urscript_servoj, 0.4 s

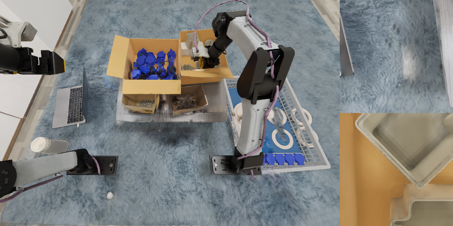R joints 8 136 126 -76 -19 -88, 464 -195 86, 1 34 -94, 99 10 5, 16. L joints 13 77 97 -82 7 11, 278 352 300, 47 -2 -88, -2 -100 2, 94. Camera -7 -36 618, 38 1 -93, 0 -100 -1
servoj([0.1357, 2.3723, 2.1956, -1.3324, -0.3392, -1.5399]) # right
rq_move(213) # right
servoj([0.2195, 1.3505, 1.6902, -1.4383, 0.1188, 0.2001]) # left
rq_move(0) # left

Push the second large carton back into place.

servoj([0.1492, 2.2282, 2.0149, -1.3378, -0.3392, -1.5291]) # right
rq_move(211) # right
